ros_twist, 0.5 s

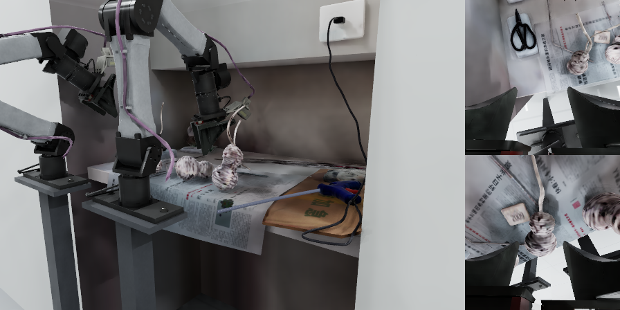R 269 -131 95, 17 -9 -98, -60 -80 -3, 75. L 176 167 188, 79 -17 -59, -21 -98 0, 86. Camera -408 -727 258, 79 58 -20, 59 -81 0

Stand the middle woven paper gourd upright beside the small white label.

right_twist: {linear: {x: 0.000, y: 0.001, z: -0.001}, angular: {x: 0.00, y: 0.00, z: 0.01}}
right_gripper: {position: 0.076}
left_twist: {linear: {x: 0.000, y: 0.000, z: 0.000}, angular: {x: 0.00, y: 0.00, z: 0.00}}
left_gripper: {position: 0.087}
